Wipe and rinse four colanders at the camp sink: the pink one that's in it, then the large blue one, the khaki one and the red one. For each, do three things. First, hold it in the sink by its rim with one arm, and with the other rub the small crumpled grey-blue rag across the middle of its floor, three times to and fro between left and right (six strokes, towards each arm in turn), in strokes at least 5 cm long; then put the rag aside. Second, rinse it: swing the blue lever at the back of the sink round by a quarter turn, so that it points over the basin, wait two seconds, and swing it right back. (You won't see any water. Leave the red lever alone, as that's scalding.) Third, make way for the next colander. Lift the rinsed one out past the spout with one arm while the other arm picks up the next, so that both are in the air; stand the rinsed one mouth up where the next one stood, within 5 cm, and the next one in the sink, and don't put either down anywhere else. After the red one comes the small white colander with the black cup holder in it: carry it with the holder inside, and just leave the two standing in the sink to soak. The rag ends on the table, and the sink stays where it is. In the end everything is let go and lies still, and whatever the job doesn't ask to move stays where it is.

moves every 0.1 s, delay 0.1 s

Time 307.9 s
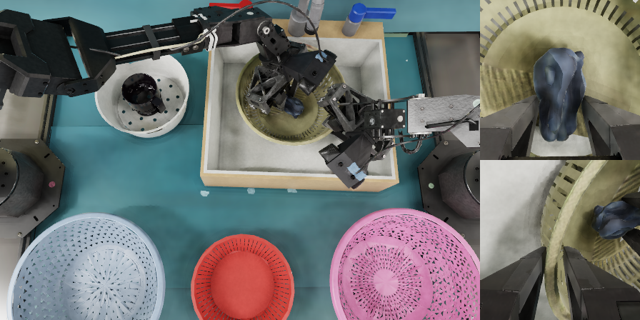C574 R547657309467590530431456557012 L530667326539589477441504419031

L525501498499499484490
L507502498499499496490
L492502498499499506490
L478503498500499515490
L469503498500500521490
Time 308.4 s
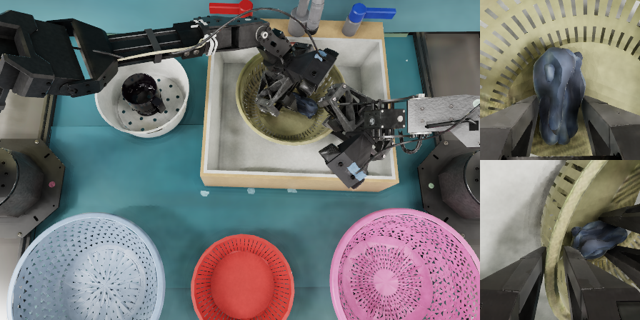C574 R547657309467590530431456557012 L535667326549584476443510418031

L464502498501501524490
L463501498501502525490
L467501499501502522490
L472502499501501518490
L491503500501500506490
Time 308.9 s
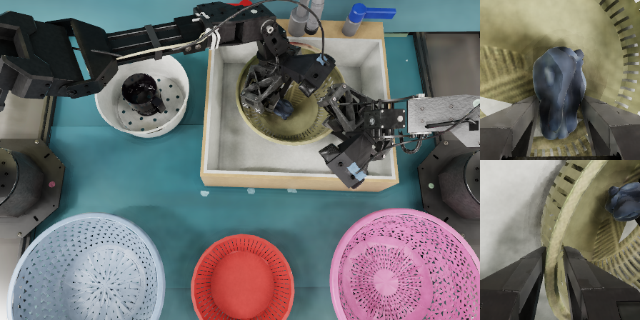C574 R547657309467590530431456557012 L520667325518596476442490419031

L508503499500500496490
L523503500500499486490
L531503499500500481490
L534503499500499478490
L535502498500499478490
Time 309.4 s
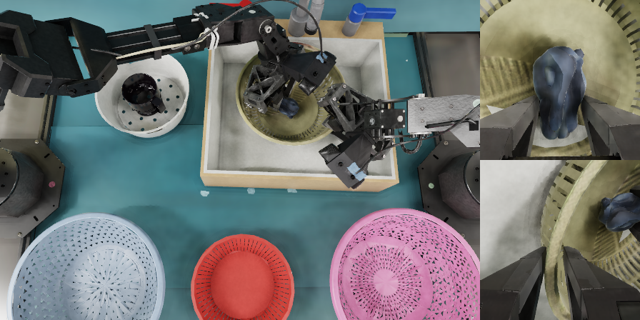C574 R547657309467590530431456557012 L528667326535591476441501419031

L530501498500499481490
L525501497500499484490
L508501497499499495490
L493503496499499506490
L478502496499500515490
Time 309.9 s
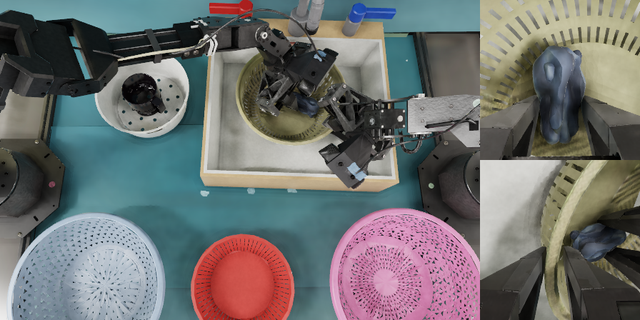C574 R547657309467590530431456557012 L536667326551583477444512418030

L471502496500501519490
L477502498501502516490
L479502498501501514490
L480501499500501513490
L481501499500501513490
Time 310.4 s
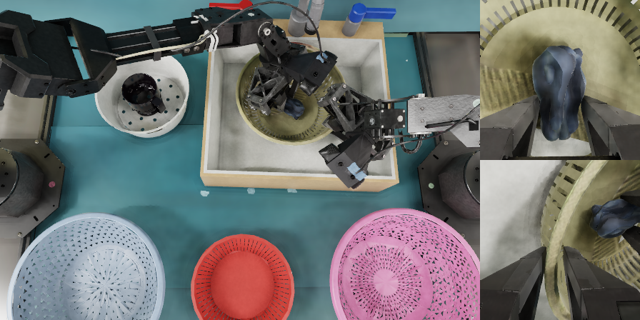C574 R547657309467590530431456557012 L526667325531592476442499418030

L483501498501501512490
L490501500501500508490
L492501500501500506490
L492501500500500506490
L491501500500500507490
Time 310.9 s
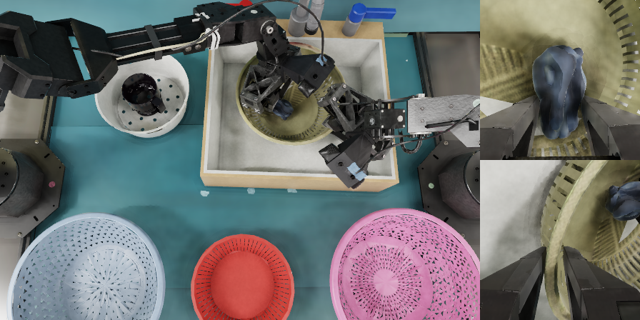C574 R547657309467590530431456557012 L521667325521595476442492419030

L491501500500499507490
L491502500501499506490
L495501500501500504490
L497501499501500503490
L498501500
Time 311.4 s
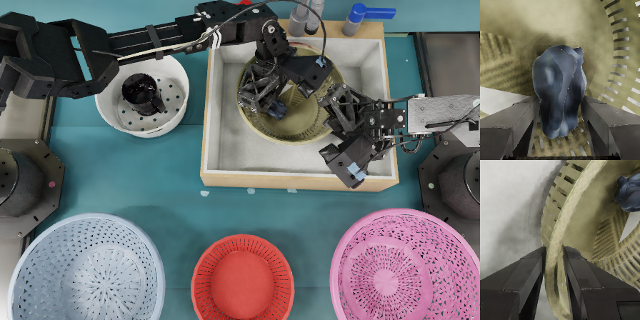C574 R547657309467590530431456557012 L518667325514596476443489419030

hold
hold
L499488500
L499475499
L498463493501494498490
L499454487503488494490
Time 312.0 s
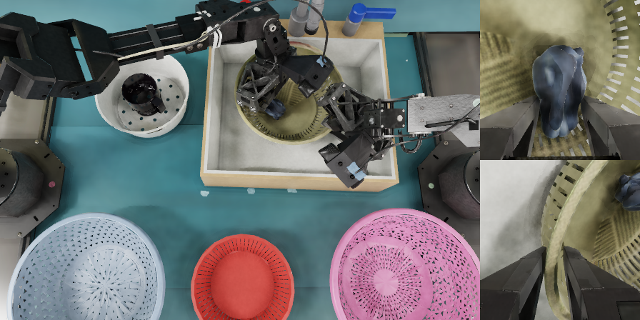C574 R546656309466589530431455556012 L517666325511596476445486417030

R502502500 L499454488504490493490
R503503500499501499520 L496451485504490492490
R504503500499501499520 L491450485504487493490
R503502500499500499514 L492452488504487493490
R501502497 L488458486505487492490
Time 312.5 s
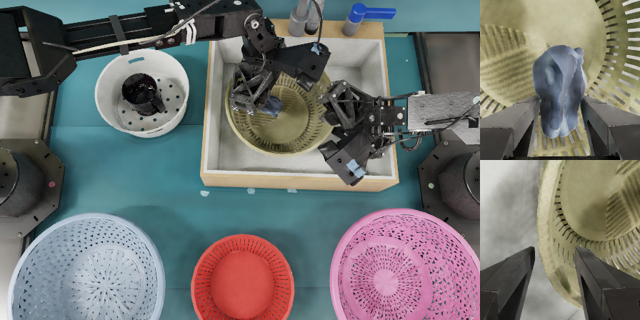C574 R546656310467589530432455558030 L513653320520597483460492409030

R500502497 L482464482505485493490
R500501498 L475468481506484493490
R500501498 L472473479506484493490
R503493496 L470479479505485493490
R505486494 L469483480505486493490
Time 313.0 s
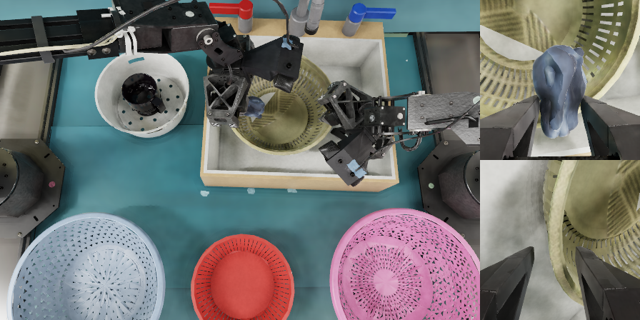C574 R547656310467590529431456558030 L503645313527596495484500401030

R507479492 L469487480504486493490
R506477491 L469490481504486494490
R510474501500505503506 L469492481504486493490
R513471511500510505506 L468494481504487494490
R514472522499514507508 L469497481504487493490
